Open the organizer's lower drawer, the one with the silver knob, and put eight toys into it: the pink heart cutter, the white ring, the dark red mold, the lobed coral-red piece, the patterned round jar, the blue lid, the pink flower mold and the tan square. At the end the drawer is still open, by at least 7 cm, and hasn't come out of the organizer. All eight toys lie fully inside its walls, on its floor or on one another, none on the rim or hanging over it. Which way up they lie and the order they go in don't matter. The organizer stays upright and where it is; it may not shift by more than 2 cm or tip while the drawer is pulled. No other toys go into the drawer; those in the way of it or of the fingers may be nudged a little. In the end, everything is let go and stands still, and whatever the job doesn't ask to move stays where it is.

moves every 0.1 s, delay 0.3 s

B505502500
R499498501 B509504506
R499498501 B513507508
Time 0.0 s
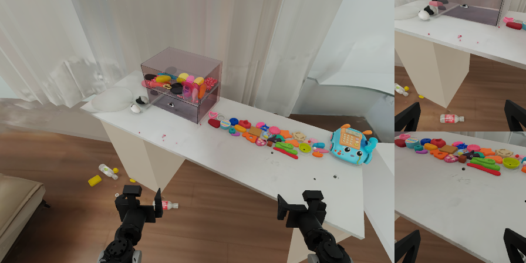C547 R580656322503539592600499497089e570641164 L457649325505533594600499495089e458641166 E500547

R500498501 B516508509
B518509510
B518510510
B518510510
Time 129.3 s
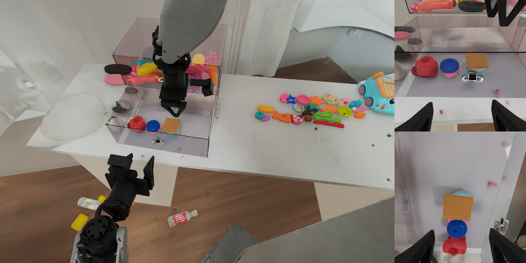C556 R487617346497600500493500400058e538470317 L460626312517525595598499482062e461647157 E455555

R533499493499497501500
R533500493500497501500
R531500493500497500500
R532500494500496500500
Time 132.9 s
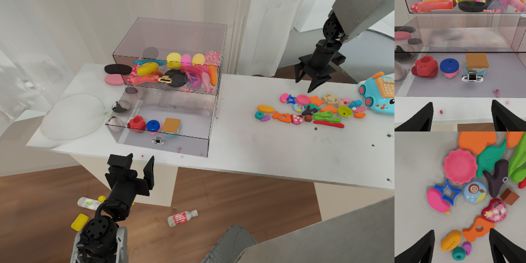C556 R600628383498600499540500408058e595479330 L460626312517525595598499482062e461647157 E455555

R514513508
R504518502e491514513
R502520497e484514514
R501518495
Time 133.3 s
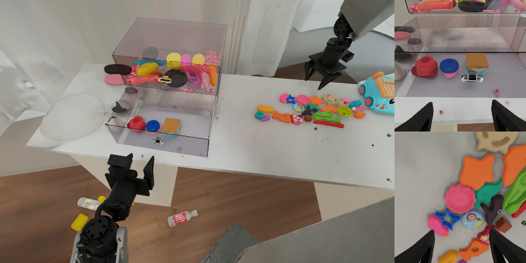C556 R609630389498600499544500410058e593484334 L460626312517525595598499482062e461647157 E455555

R501512499
R500509500
R500509500e487508507
R500511498e485509508
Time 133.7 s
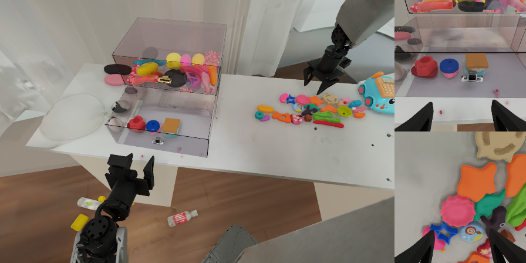C556 R610636387498600498544499410058e591488338 L460626312517525595598499482062e461647157 E455555

R502511497
R500507499
R499504501
R499502501
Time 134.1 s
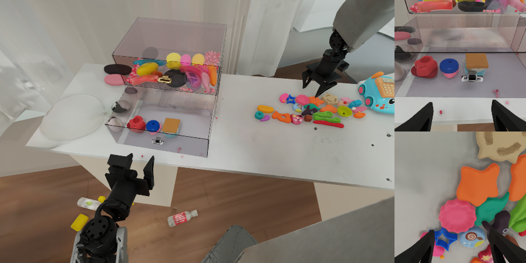C556 R610640386498600497544498410058e589490340 L460626312517525595598499482062e461647157 E455555

R500502500
hold
R500502500
hold
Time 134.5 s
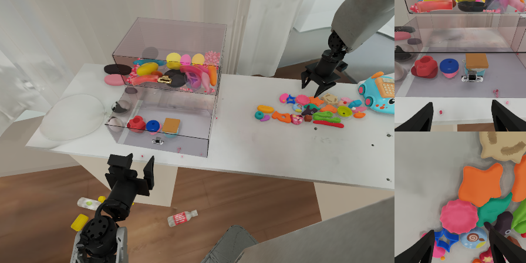C556 R610640387498600498544499410058e588491340 L460626312517525595598499482062e461647157 E455555

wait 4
R497508500
R495514500
R496517499
R501516498
R503513499
R503511499
R502510499
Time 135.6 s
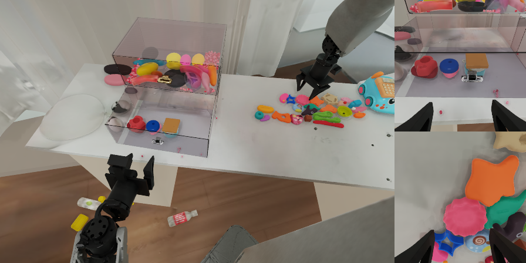C556 R607645387497600498545499411058e588494342 L460626312517525595598499482062e461647157 E455555

R500510500
R501509500
R501508500e509506501
R501504500500500500494e508503499
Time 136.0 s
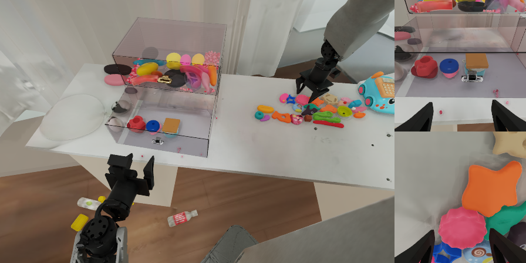C556 R608648387497600498544499410058e589497343 L460626312517525595598499482062e461647157 E455555

R501502499500501500494
R500501500500500500488
R500501500500500500488
R500501500500500500488
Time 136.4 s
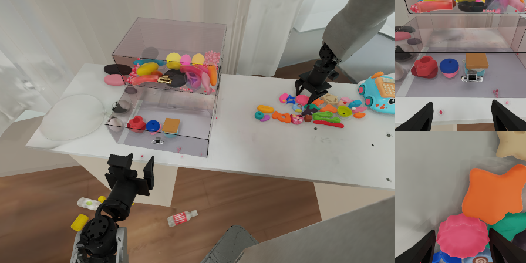C556 R608650387497600498544499410053e591498344 L460626312517525595598499482062e461647157 E455555

R500501500500500500488
R500501500500500500494
R500501500500500500494
R500480500500500500494
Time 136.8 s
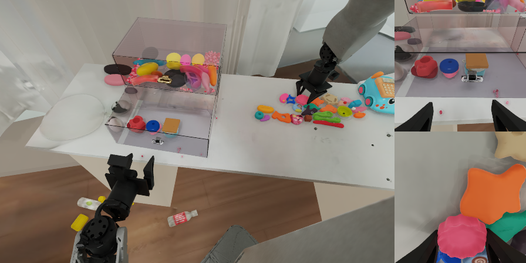C556 R608650387497600498544499410048e591498344 L460626312517525595598499482062e461647157 E455555

R500459500500500500504
R486450497501508500500
R467453492502516501500
R460458485501518501500
